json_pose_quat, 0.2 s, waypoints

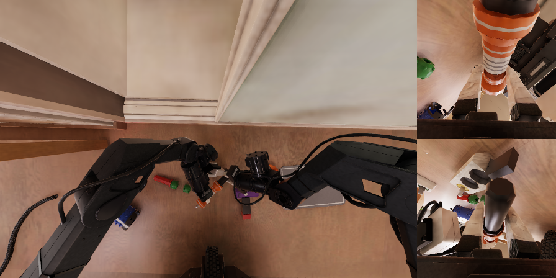R 182 -58 98, -14 61 -78, -77 -56 -30, 25. L 113 25 130, -84 -22 -49, -32 -54 78, 28. Camera 357 7 605, -3 0 -100, -1 -100 0
{"right": {"position": [0.182, -0.058, 0.098], "rotation": [0.264, -0.862, 0.385, 0.199], "gripper": 0.025}, "left": {"position": [0.113, 0.025, 0.130], "rotation": [0.319, 0.787, -0.358, -0.389], "gripper": 0.028}}

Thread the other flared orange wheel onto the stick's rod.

{"right": {"position": [0.179, -0.059, 0.098], "rotation": [0.262, -0.862, 0.385, 0.201], "gripper": 0.000}, "left": {"position": [0.113, 0.025, 0.131], "rotation": [0.317, 0.787, -0.359, -0.389], "gripper": 0.055}}
